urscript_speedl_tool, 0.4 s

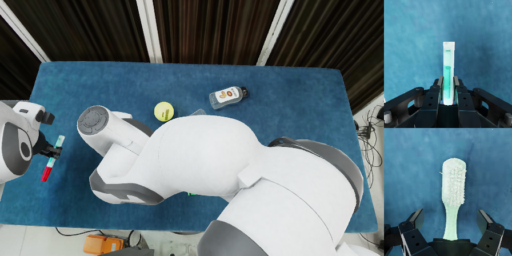R -205 841 219, -1 100 1, 99 1 -15, 78. L -417 780 216, 1 100 0, 98 -1 -21, 14. Camera 873, 1 93 36, 100 -1 0

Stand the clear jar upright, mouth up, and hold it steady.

speedl(in_tool([0.088, 0.101, -0.065, -0.04, 0.37, 0.51]), a=5) # right
rq_move(22) # right
speedl(in_tool([0.000, 0.000, 0.000, 0.00, 0.00, 0.00]), a=5) # left
rq_move(255) # left
